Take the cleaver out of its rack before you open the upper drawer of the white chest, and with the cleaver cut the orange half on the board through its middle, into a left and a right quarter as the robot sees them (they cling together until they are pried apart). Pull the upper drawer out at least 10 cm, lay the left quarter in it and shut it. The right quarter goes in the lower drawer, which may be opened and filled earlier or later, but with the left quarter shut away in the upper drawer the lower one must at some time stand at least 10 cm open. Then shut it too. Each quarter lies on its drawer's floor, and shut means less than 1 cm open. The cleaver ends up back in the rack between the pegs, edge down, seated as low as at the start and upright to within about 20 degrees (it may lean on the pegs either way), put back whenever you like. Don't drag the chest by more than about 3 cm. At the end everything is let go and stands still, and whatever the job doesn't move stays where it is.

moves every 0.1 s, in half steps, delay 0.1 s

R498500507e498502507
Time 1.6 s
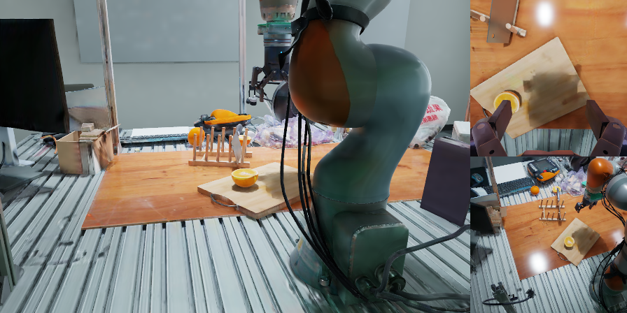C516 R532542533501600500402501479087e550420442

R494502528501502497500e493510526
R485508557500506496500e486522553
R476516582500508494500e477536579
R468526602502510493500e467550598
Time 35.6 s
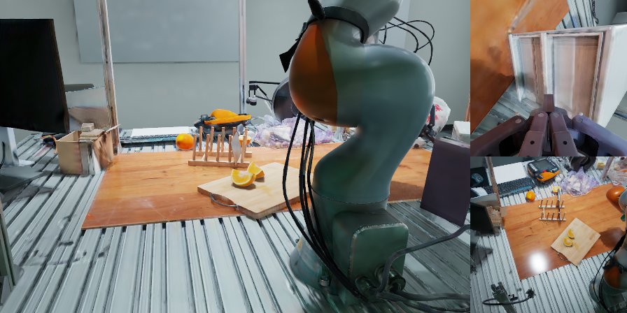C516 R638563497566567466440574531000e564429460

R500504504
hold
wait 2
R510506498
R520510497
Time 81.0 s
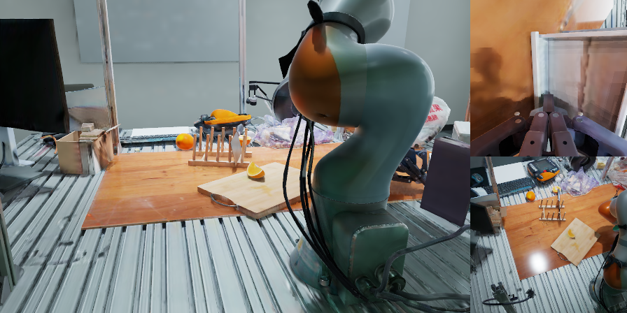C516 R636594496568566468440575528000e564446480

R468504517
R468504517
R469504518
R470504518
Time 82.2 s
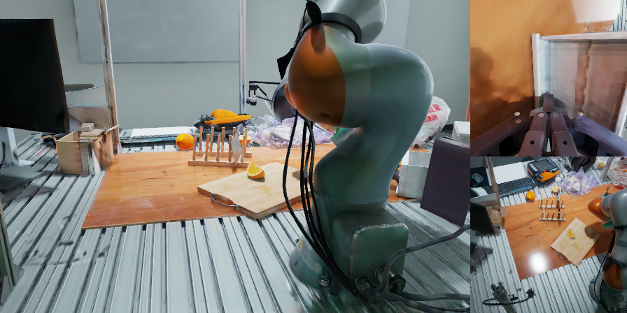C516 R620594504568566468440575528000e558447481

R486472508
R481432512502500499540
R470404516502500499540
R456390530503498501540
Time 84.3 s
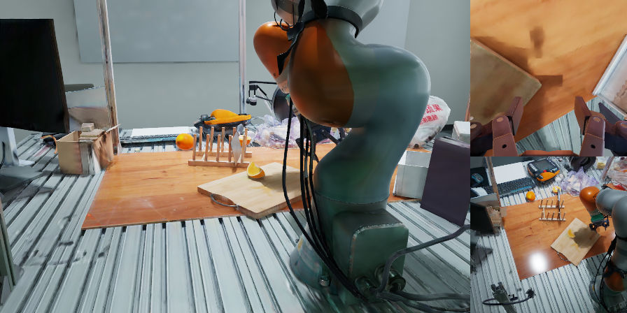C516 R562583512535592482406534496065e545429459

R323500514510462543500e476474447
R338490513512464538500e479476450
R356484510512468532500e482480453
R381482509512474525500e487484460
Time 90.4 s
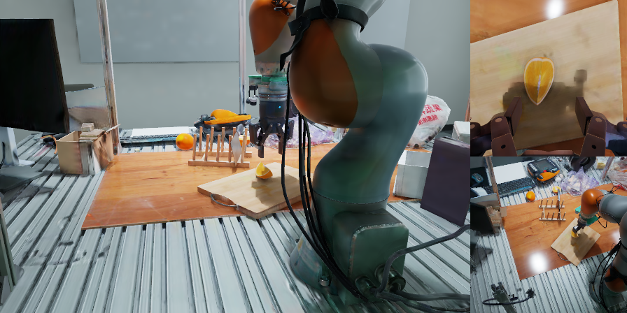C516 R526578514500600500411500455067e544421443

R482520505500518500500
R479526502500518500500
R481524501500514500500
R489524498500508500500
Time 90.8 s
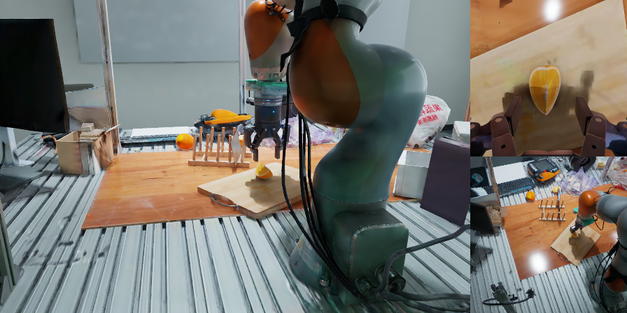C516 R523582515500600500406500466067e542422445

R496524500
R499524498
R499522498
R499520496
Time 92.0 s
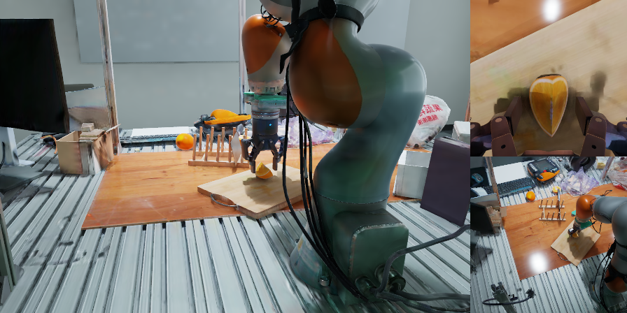C516 R522591515500600500405500468067e540425451

R500508500
R500508500
R500508500
R500508500
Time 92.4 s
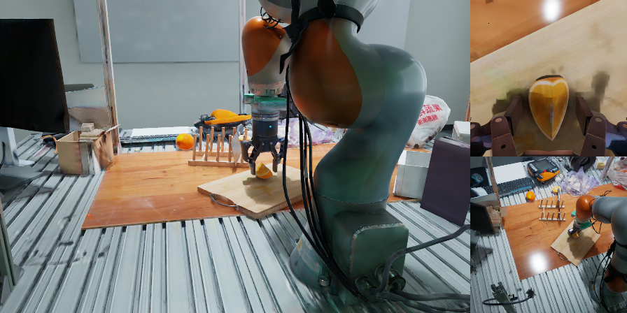C516 R522592515500600500405500468067e540425452

R500506500
R500506500
R500506500
R500508500
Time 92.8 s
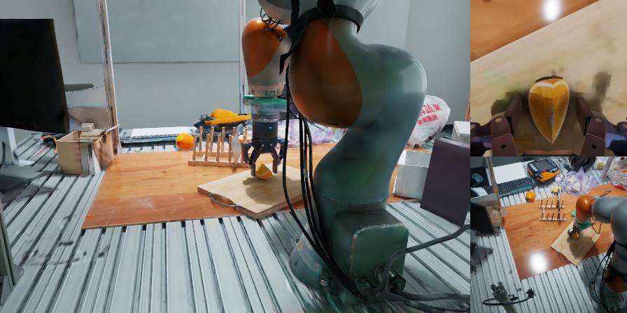C516 R522593515500600500405500468067e539426453

R500508500
R499508498
R500506500
R500506500
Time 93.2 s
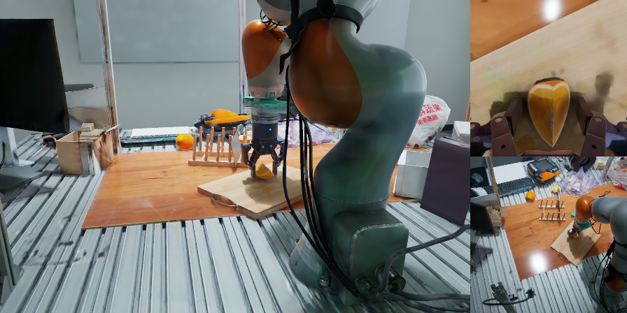C516 R522594515500600500405500468067e539426453

R500506500500502500460
R500504500500502500460
R500502500500500500460
R500502500500500500460
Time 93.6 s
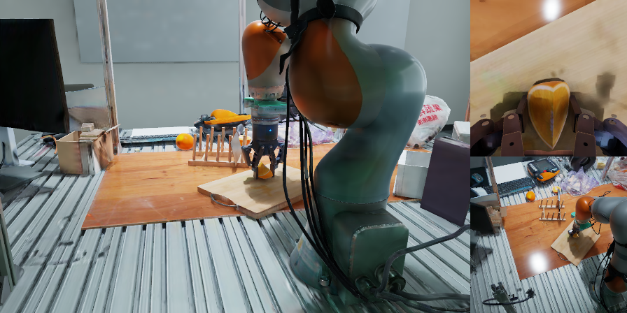C516 R522594515500600500405500468046e539426454

R501500497500500500460
R499500498500500500460
R500500500500500500460
hold
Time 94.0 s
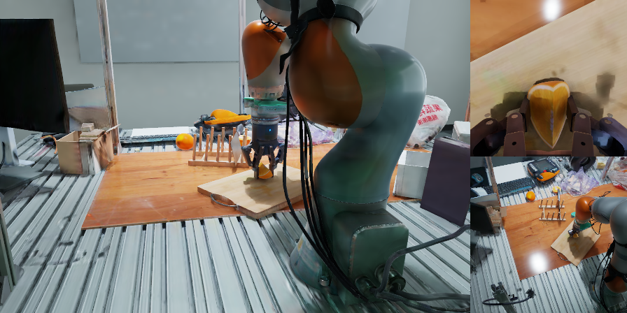C516 R522594515500600500405500468044e539426453

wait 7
R500470500
R502440499
R517416506502486499490
R536410505503474501490
R550424507503470501490
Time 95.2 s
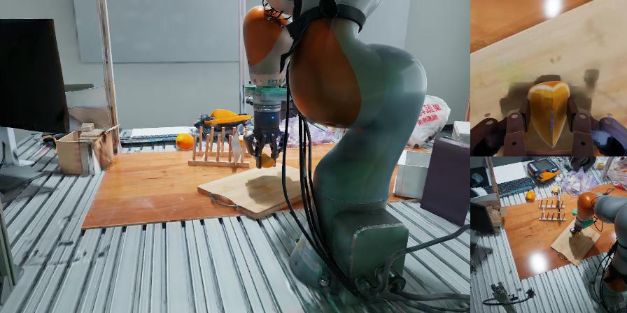C516 R524583513501600499408500461044e542422446

R558440506504470500490
R558452501503468501490
R559454497500468500490
R559454499502470499490
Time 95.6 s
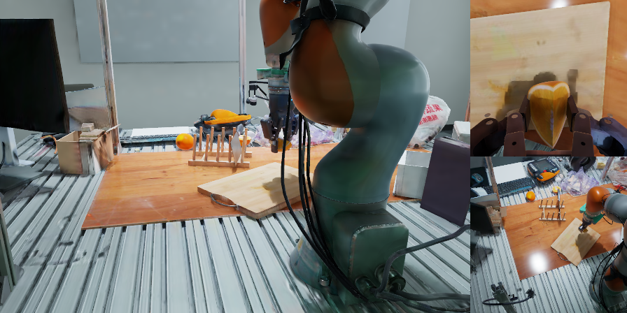C516 R535572513500600499421500438044e548418437

R560454501502468499490
R561454498502468499490
R560454501503468501490
R537470501503484501490
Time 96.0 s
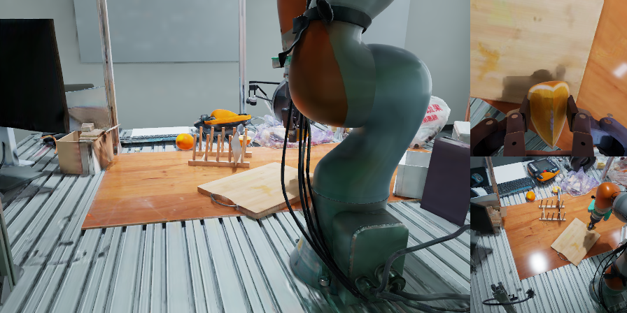C516 R547564512500600499440500420044e552416431

R514486503
hold
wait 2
R507500502e501500502
R530502506500498500490e505502509
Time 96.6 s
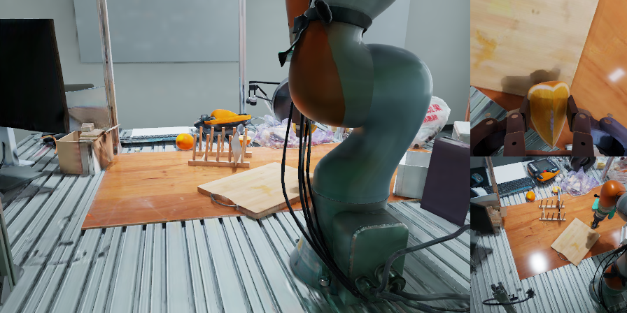C516 R550561513500600501443500418044e553416429

R564506512500496500490e513504517
R597510514500496500490e522506524
R626514512500498500490e530508529
R648518506498498501490e537510531
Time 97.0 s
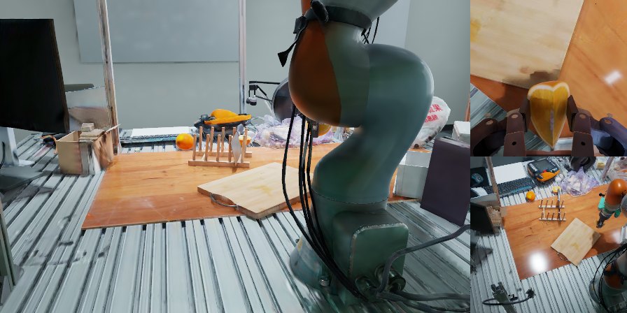C516 R563562515500600501448501415044e556417431

R665520495498498501490e546512532
R675522480498498501490e553512527
R677524465500498500490e557512519
R673524453499500498490e558512512
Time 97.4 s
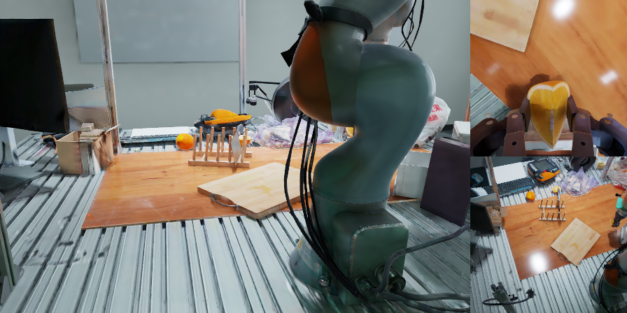C516 R599565513500600501455500411044e566419436

R660522441497500499490e559512508
R640520440500498500490e555512503
R616520441500500500490e547510499
R588516449500502500490e536508499
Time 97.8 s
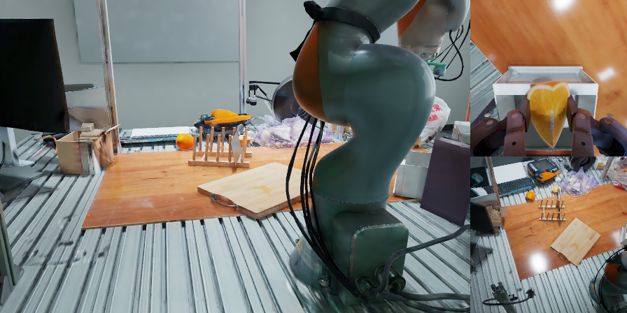C516 R626569502500600500458500409044e575421437

R554510469e523506500
R523504487e511504502
R507502497
hold
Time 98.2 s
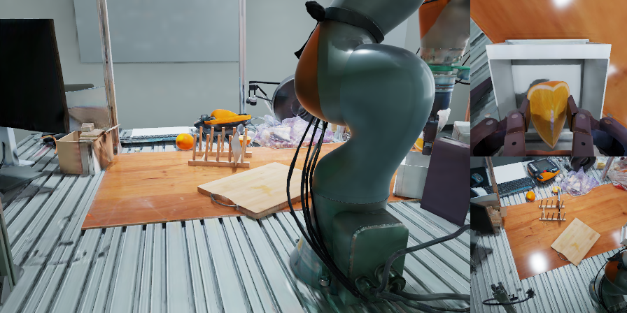C516 R633570498500600501457500410044e579422437

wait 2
R501514497
R500526500
R497534497
R497530497
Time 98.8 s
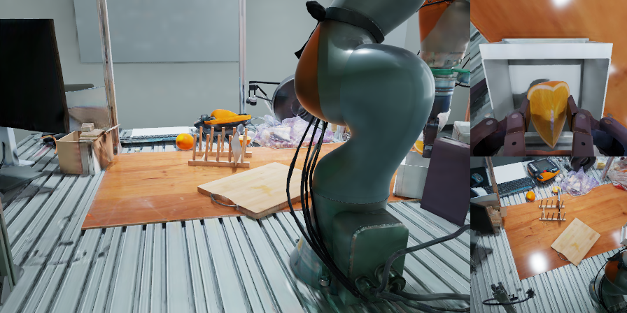C516 R633573499500600501457501410044e580422438

R496528495
R497530497
R497532497
R497534497
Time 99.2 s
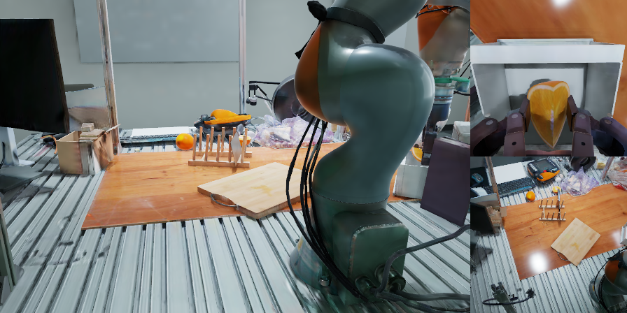C516 R633578499500600501457501410044e582424440

R497534497
R496534495
R496526495
R496526495
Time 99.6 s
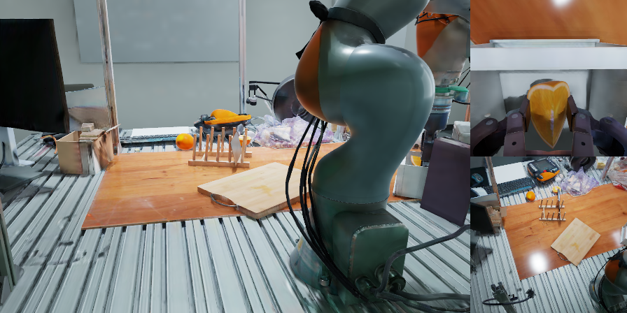C516 R633584498500600501457501410044e584426443

R497530499
R497534497
R496534495
R496532495
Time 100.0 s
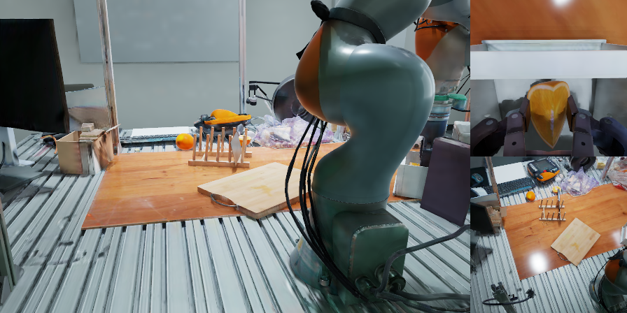C516 R633589499500600501457501410044e586427445

R496532495
R497532497
R496528495
R496516495498498501514
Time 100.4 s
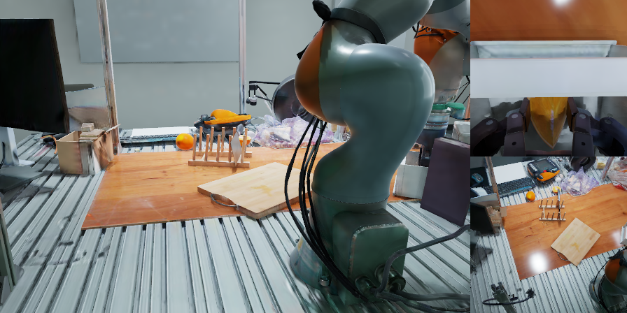C516 R633595499500600501457501410044e588429448

R497506497498498501512
R499502498498500501512
R500502500500500500507
hold
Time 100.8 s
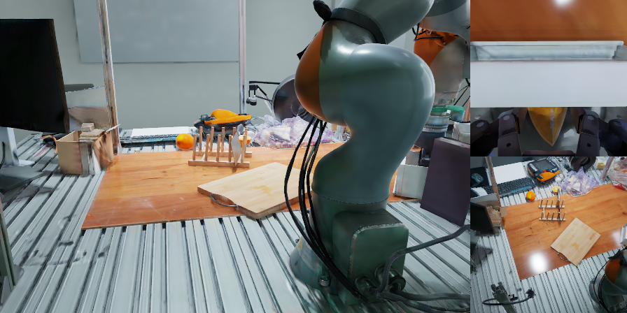C516 R633596498500600500457500410055e589430448

hold
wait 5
R498472501
R500446500
R504420505
